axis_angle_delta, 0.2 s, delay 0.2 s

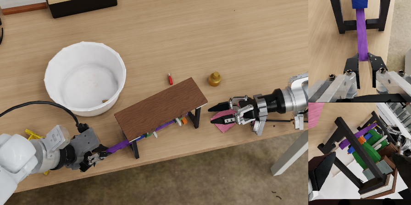R 563 -178 70, 11 97 -22, -72 23 66, 79. L 543 117 37, 16 -63 -76, -97 -25 0, 14. Camera 181 80 1010, 44 -11 -89, -24 -97 0

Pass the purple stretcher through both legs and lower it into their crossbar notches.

right position: 0.0 0.0 0.0; rotation: 0.86 0.09 -0.50 0.1; gripper: 8.0
left position: 0.6 -2.4 0.1; rotation: 0.70 0.71 -0.03 0.6; gripper: 0.0
